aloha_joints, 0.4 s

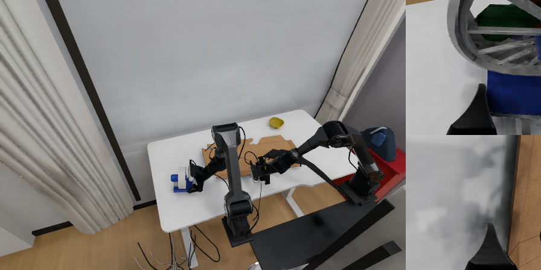R joints 65 131 -71 -62 31 33, 250 61 33, 50 9 -86, 87 -6 49, 49. L joints -5 126 -41 -93 -45 10, 279 437 25, 10 69 -71, 99 -17 -2, 65. Camera -323 530 961, 70 -20 -69, -28 -96 -1
[-0.088, 2.208, -0.708, -1.620, -0.789, 0.182, 0.65, 1.127, 2.278, -1.233, -1.079, 0.548, 0.568, 0.50]

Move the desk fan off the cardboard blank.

[-0.099, 2.261, -0.705, -1.553, -0.832, 0.096, 0.45, 1.127, 2.278, -1.233, -1.079, 0.548, 0.568, 0.50]
